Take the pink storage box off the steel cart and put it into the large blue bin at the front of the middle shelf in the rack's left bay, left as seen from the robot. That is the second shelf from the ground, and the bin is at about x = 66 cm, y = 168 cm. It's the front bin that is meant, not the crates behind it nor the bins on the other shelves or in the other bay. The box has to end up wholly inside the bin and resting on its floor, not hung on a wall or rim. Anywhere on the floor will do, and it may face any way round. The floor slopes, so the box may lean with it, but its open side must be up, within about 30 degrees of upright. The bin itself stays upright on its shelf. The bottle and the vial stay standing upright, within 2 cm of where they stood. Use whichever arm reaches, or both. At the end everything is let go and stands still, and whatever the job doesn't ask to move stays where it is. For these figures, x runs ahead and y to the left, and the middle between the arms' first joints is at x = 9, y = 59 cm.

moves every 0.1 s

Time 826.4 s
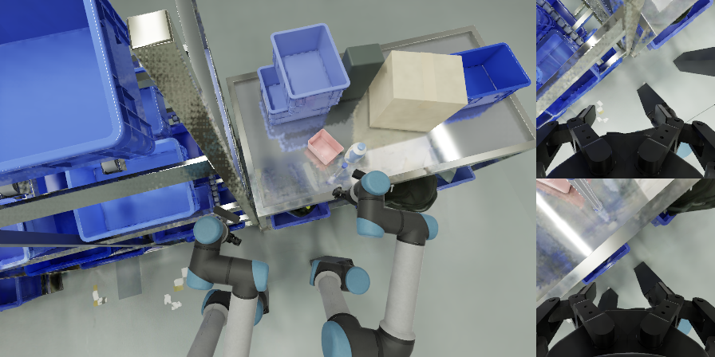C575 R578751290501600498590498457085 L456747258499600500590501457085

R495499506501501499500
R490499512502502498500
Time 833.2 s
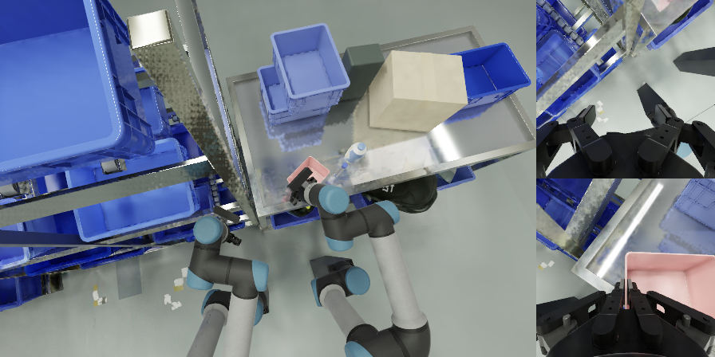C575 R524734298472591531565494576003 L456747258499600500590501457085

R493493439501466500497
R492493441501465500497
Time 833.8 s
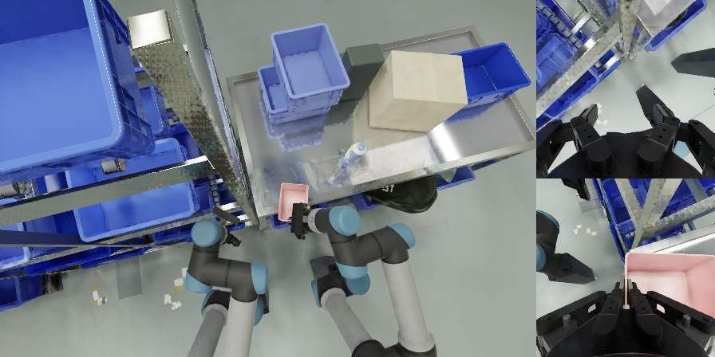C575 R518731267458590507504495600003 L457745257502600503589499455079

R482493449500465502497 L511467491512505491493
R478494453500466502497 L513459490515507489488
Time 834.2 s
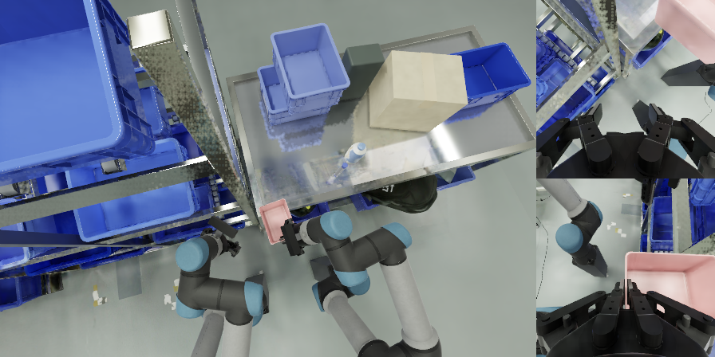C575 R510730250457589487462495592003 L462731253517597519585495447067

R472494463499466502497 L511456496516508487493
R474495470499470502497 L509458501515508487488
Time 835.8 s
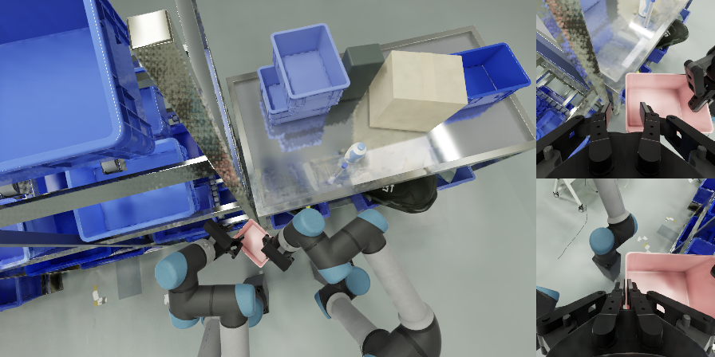C575 R499728237464588467425494566003 L471720259543582537574491433042

L509514508499500500493
L508514507499500500490
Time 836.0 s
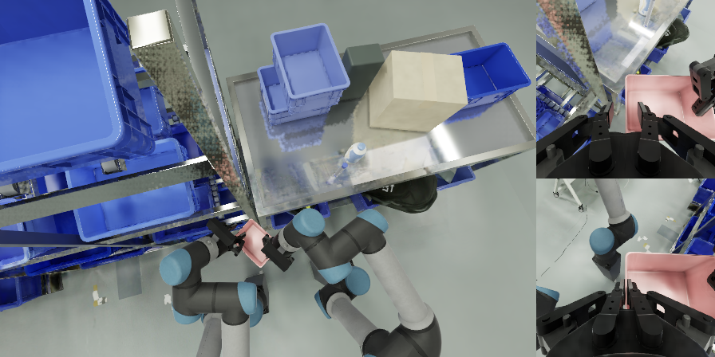C575 R499728237464588467425494566003 L473722260543583536574491433036

L507513506
L506511505500500500493
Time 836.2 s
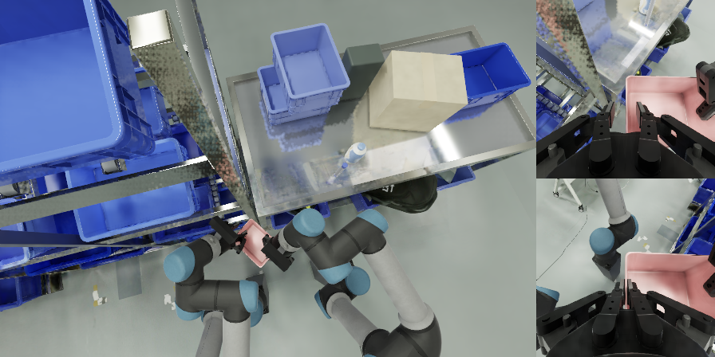C575 R499728237464588467425494566003 L474724261543583536574490433032

L506510504
L504507502500500500486
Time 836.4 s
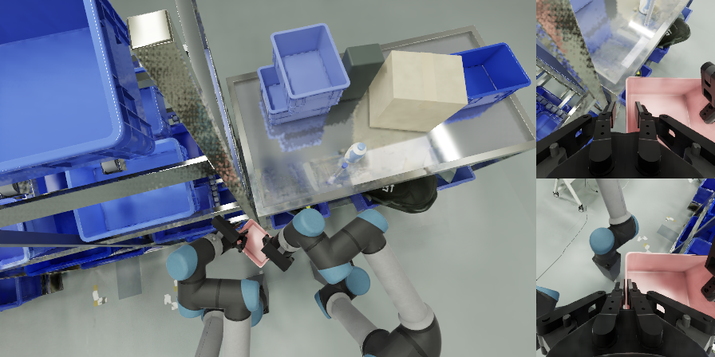C575 R499728237464588468425494566003 L475726262543583536574490433028

L502504501499500500490
L500501500500500500483
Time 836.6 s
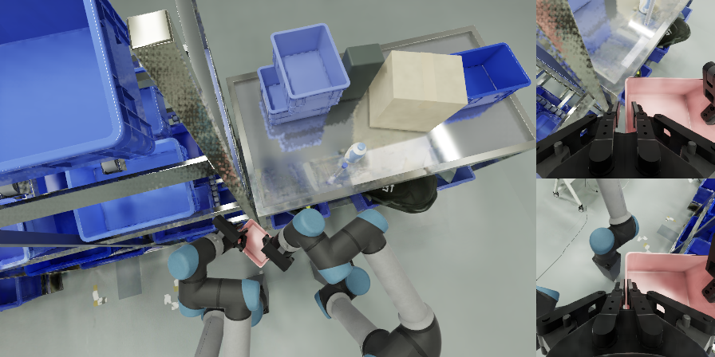C575 R499728237464588468425494566003 L475727263543583536574490433018

L500501500500500500492
L500501500500500500482
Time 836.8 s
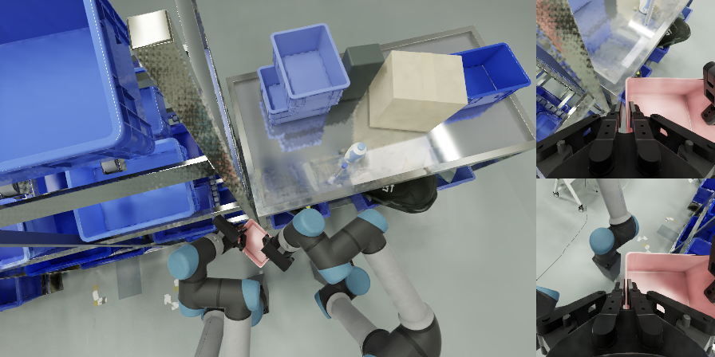C575 R499728237464588468425494566003 L475727263543583536574490433011

L500500500500500500488
L500500500500500500489
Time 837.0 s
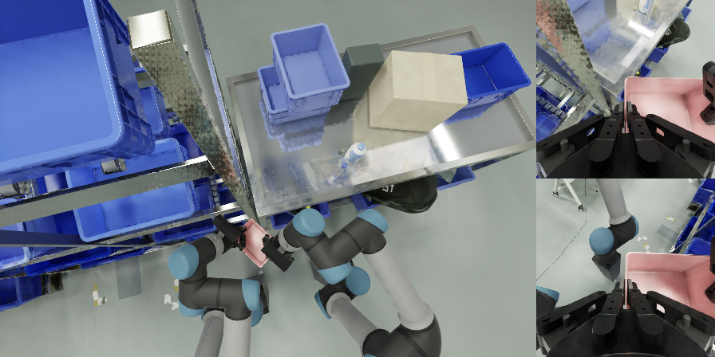C575 R499728237464588468425494566003 L476727262543583536574490433004

hold
L500500500
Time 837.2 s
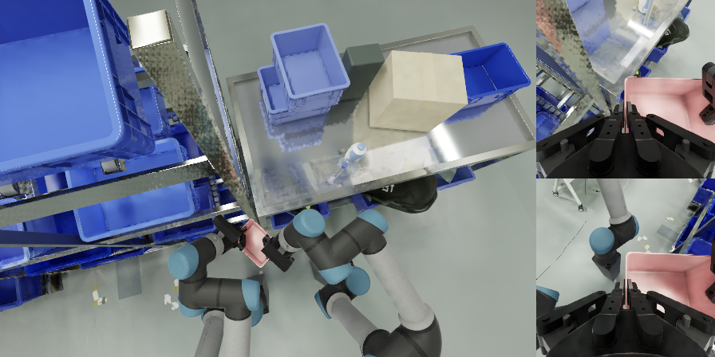C575 R499728237465588468425494566003 L476727262544583536574490433004

L502505502
L504509504
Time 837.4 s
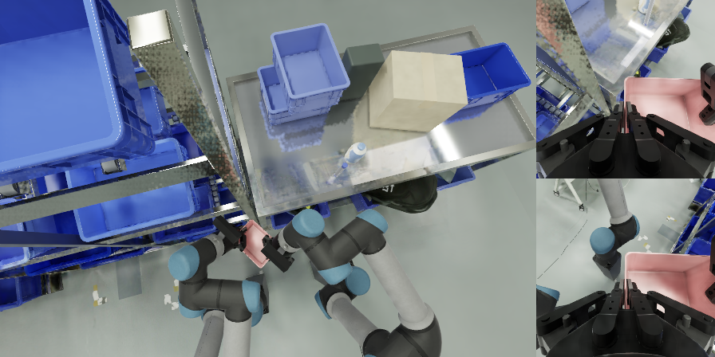C575 R499728237465588468425494566004 L476727262543583536574490434004

L502510506
R499501503 L504511505
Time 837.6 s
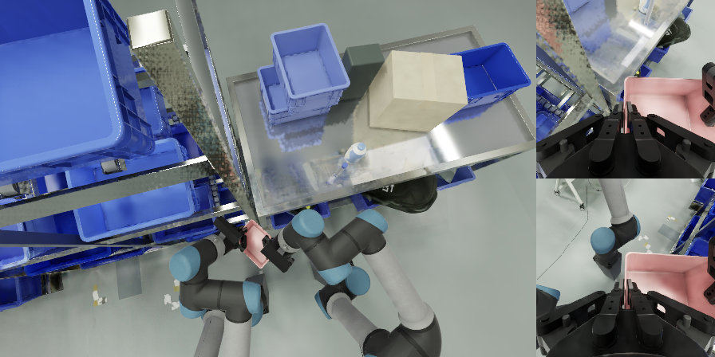C575 R499728236465588468425494566004 L476727262543583536574490434004

R500501502 L501508507500501500495
R498501504 L503512507
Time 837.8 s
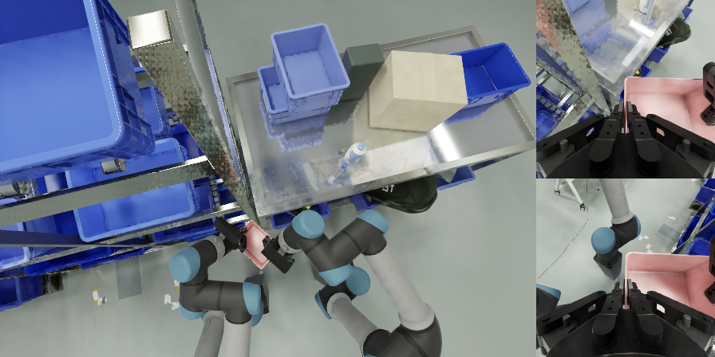C575 R499727236466588468425494565004 L476726261543583536575490434004

R498502504 L501510509
R497504505 L504517512
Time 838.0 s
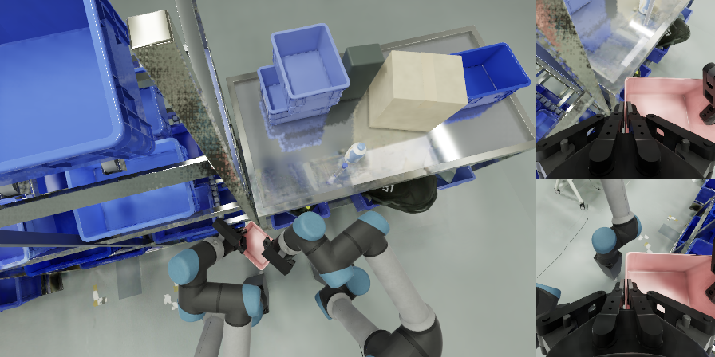C575 R500726235466589469424494565003 L476725260543583536575490435004

R496506508 L507523516
R497508508498502501497 L505525519
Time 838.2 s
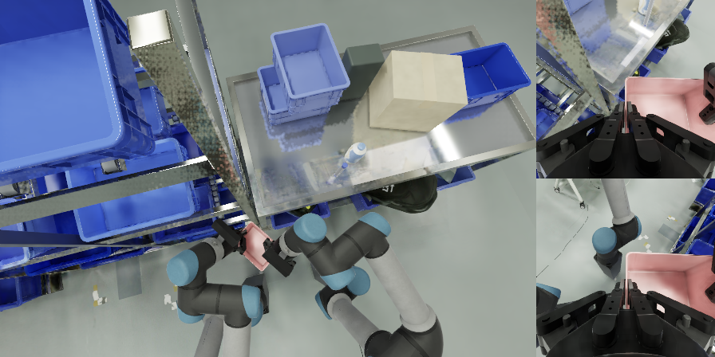C575 R500726235466589469424493565004 L476724259543583536575490435004

R495509510497502500497 L506527519
R496511511497503500497 L505528522
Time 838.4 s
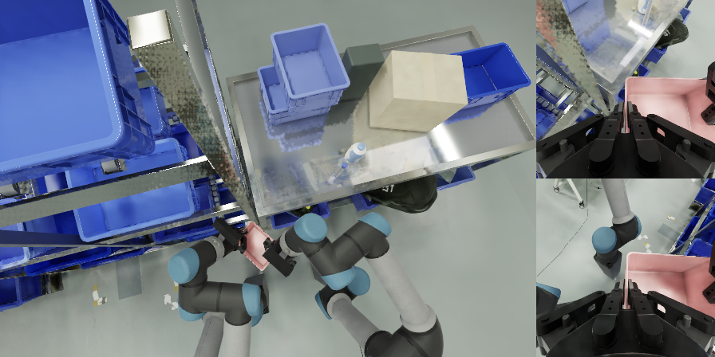C575 R500726234466589469424493565004 L477725259544583536575489434004

R494508510497502500500 L504522518501501501495
R494511512496503500500 L504527523
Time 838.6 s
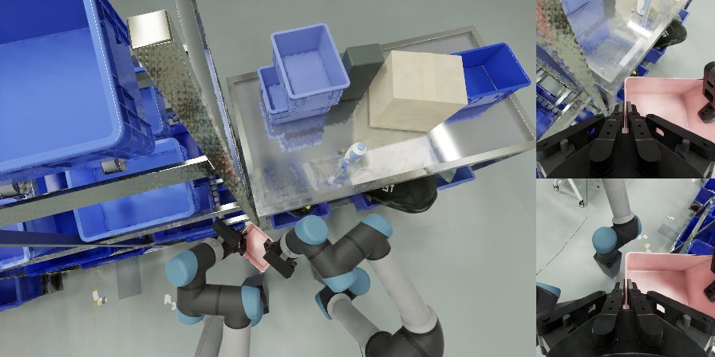C575 R501725233466589470424492564004 L477723258544582535575488435004

R493512512495503500500 L503530524
R492516517495504500500 L504534529502502502500
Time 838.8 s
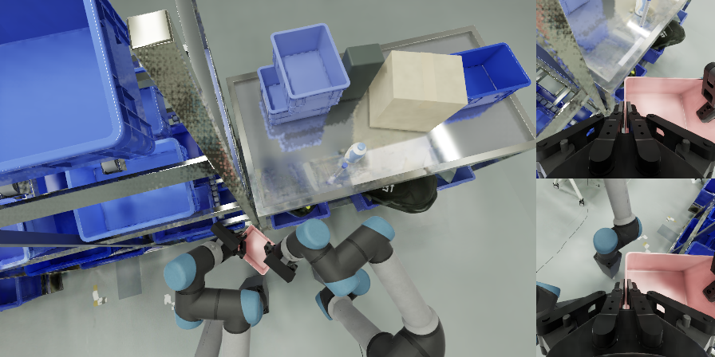C575 R501724232465589471423491563005 L477722257545582535575487435005

R492520519494504499497 L503538533502502503496
R491515518495503499494 L502529524502501503493
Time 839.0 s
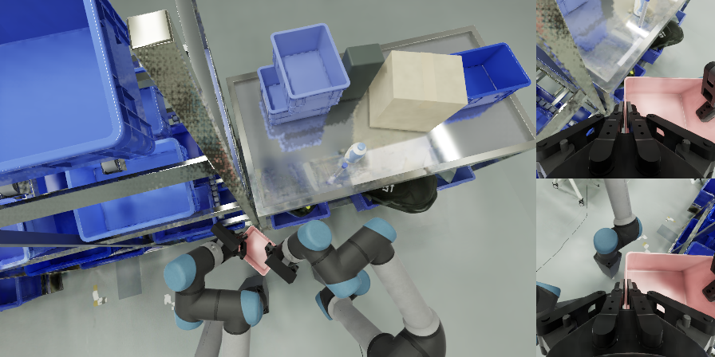C575 R501724232465589471423490563004 L477722257545582535574487434004

R490520522493504499500 L501539535502501503500
R492515517495503499500 L500529525502501503500
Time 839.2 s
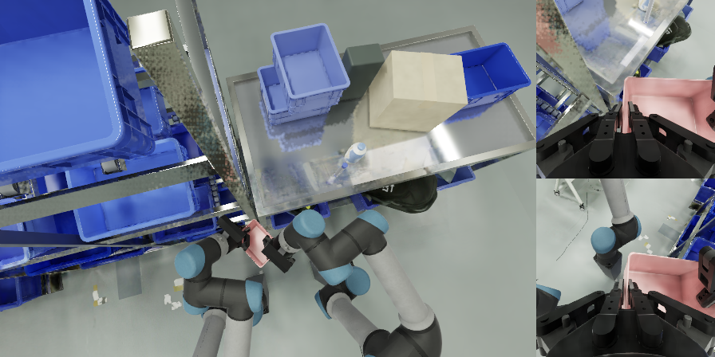C575 R500728236466588468425495566005 L478730262543583536574490434007

R497501503499500501494 L497503507500500500491
R495501505 L498503506500500500495
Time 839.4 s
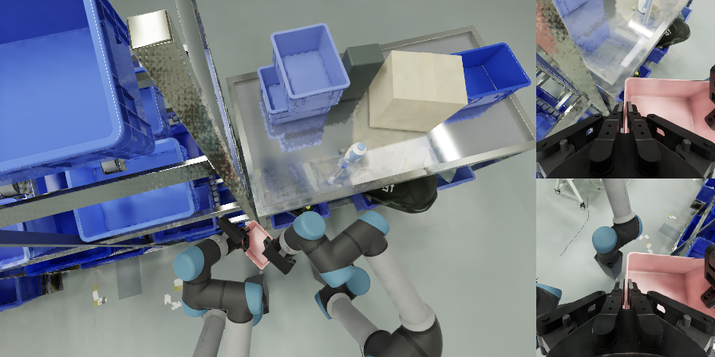C575 R500728236466588468425495566004 L478729262543582536574490434005

R494501506 L498507507499500500495
R495499502 L499505505500500500495
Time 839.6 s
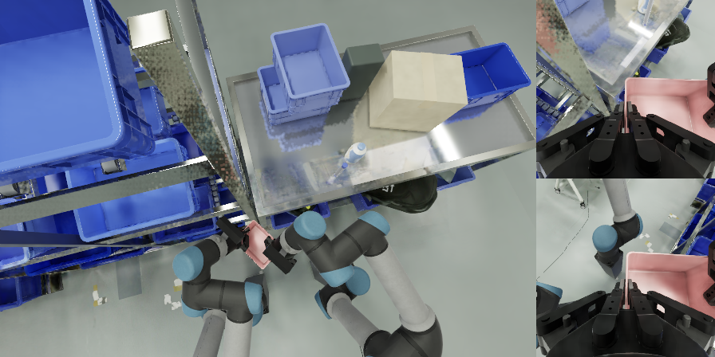C575 R501728236467589468425495566004 L478729262544582536574490434004

R491499505 L499508508
R491499504498501503497 L497510510
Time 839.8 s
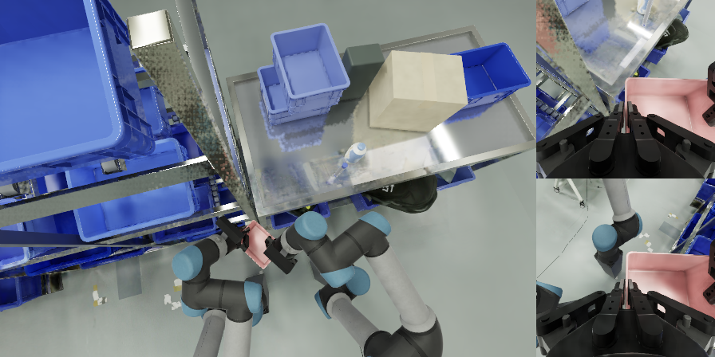C575 R501728236467589469425495566004 L479728261545582536574489433004

R489499504498501502496 L498510508499500502495
R488500505497501503500 L496511511
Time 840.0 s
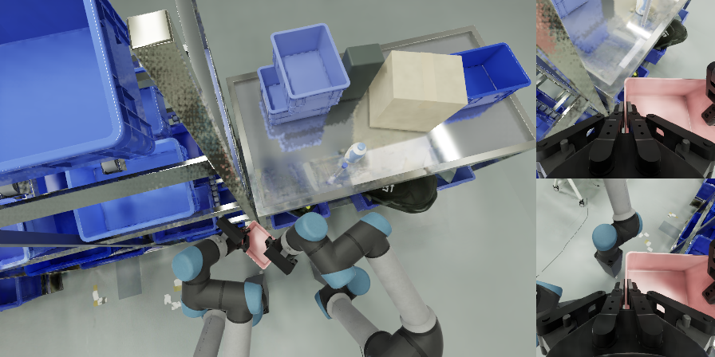C575 R502728236467589470425494566003 L479728261545582536574489433004

R488501505497501502500 L496511510
R484502508496502503500 L494514514
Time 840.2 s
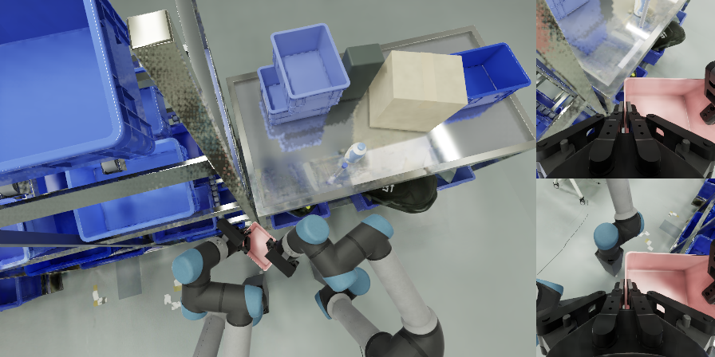C575 R503727235467590471424494565004 L480727260546581536573488433004

R484504508495502503497 L491515516500500503496
R482505511495502503497 L491516516500500504496
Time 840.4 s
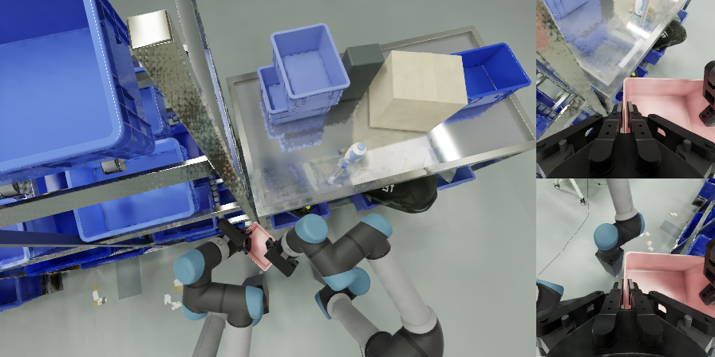C575 R503727234468590471424494565005 L480727259545581536574489434005

R485504510496502503494 L490513516499500503493
R480505513495502504500 L489516518499500503500
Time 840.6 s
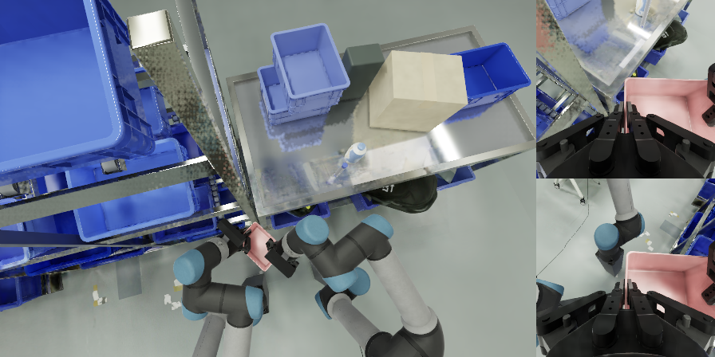C575 R501727236466589469425494565004 L479729262544582536574490434005

R484505510495502503500 L491514515
L500502500500500500495
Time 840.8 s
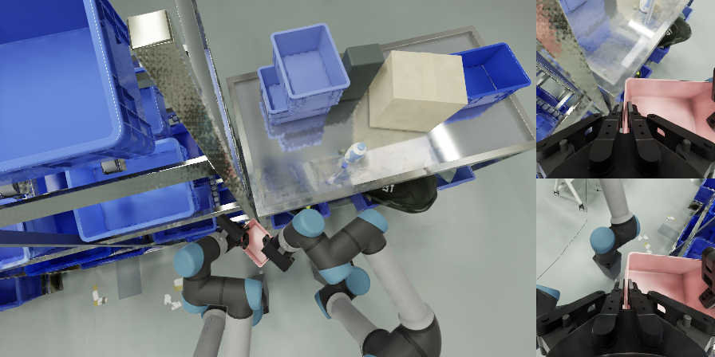C575 R499728237465588468425495566005 L478730264543583536574490434005

L500502500500501500495
L500502500500500500495
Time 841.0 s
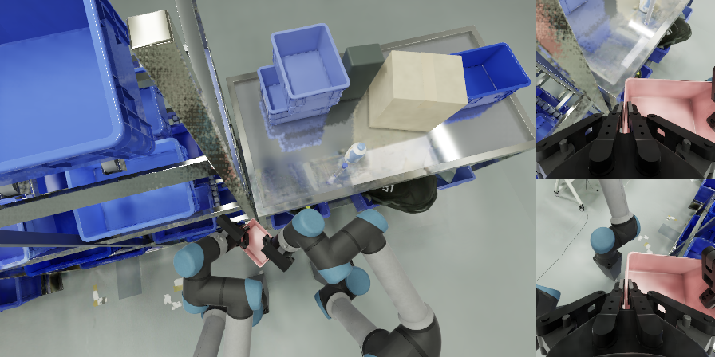C575 R499728237465588467425495566004 L478730264543583536574490434005

L500502500
L500502501
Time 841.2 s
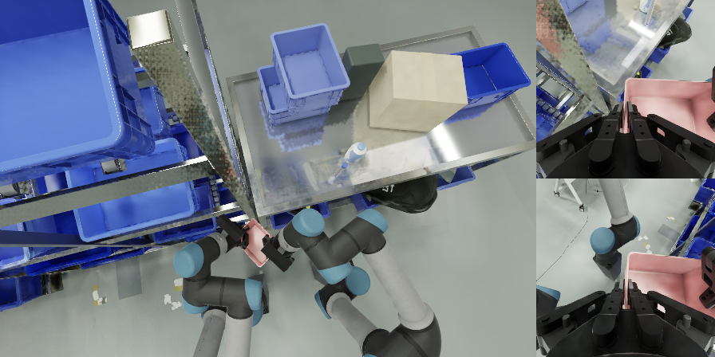C575 R499728237465588467425495566004 L478730264543582536574490434005

L501502501
L501502500
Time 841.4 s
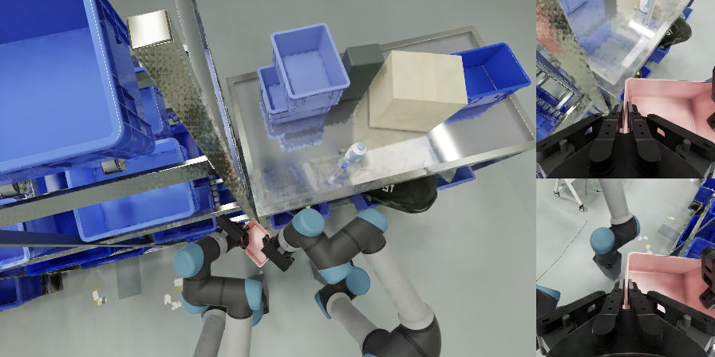C575 R499728237465588467425495566004 L478730264543583536574490434005

R499500501500500501528 L501502500
R499499501500500501528 L500502500
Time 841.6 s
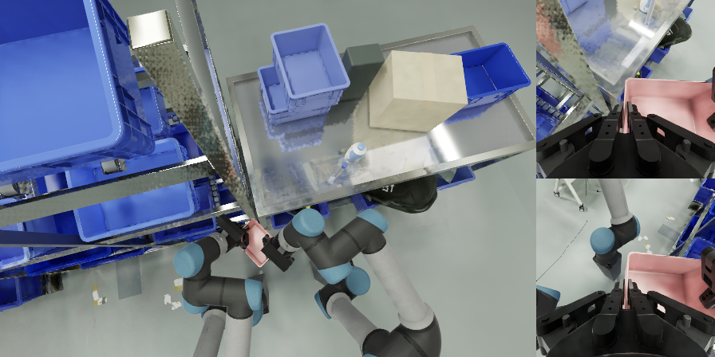C575 R499728237465588467425495566010 L478730264543583536574490434004

R500499501500500501528 L501502500
R500499501500500500516 L501502500
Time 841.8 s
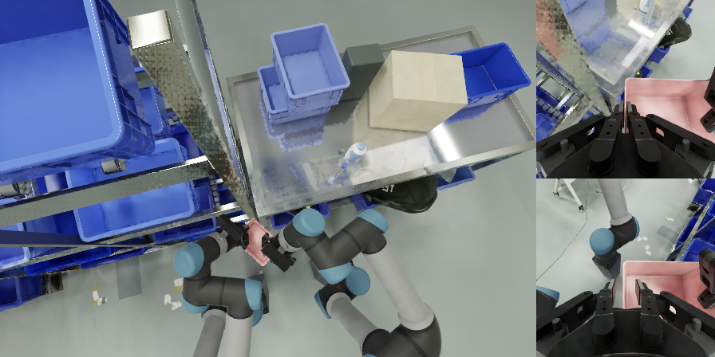C575 R499728237464588467425494566031 L478730264543583536574490434003

R503495503
R505490505
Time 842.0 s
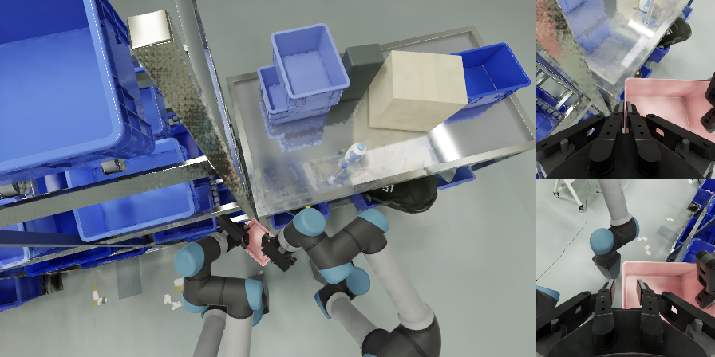C575 R499726237464588467425494566032 L478731264543583536574490434003

R510478509
R513470512
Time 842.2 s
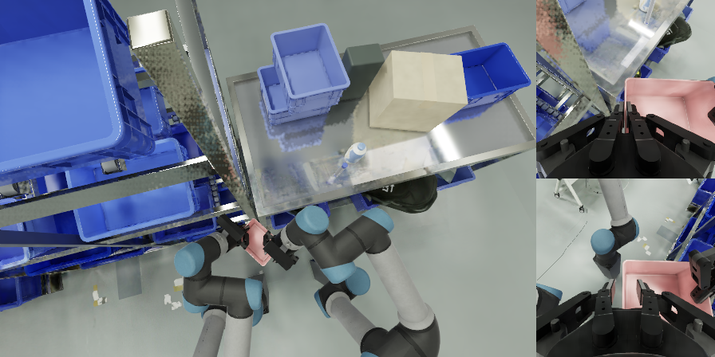C575 R501722239464587467425494566032 L478731264543583536574490434003

R525465512 L492503497
R534467510 L484506494500498500497
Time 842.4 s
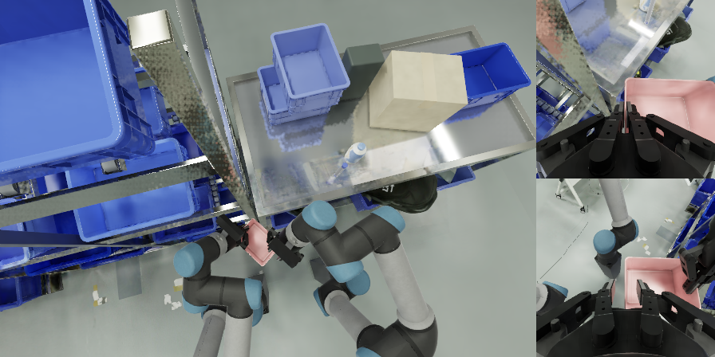C575 R503717240464587467425494566032 L478731264543583536574490434003

R544473505 L469512488501494500497
R548478502 L460515484501492501497
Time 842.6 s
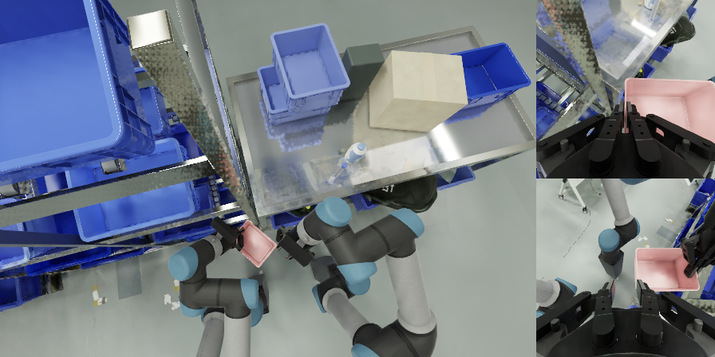C575 R513711241464587467425494566032 L471734261542583538577490437003

R547485499 L446521477502489501497
R543488498 L438524474502488501497
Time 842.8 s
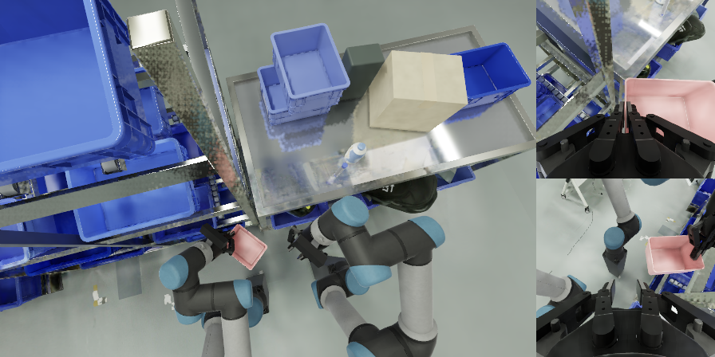C575 R520708241464587467425494566032 L464736259539583540580491440003

R532493497 L431527471502487500497
R524496497 L429526472502487501497
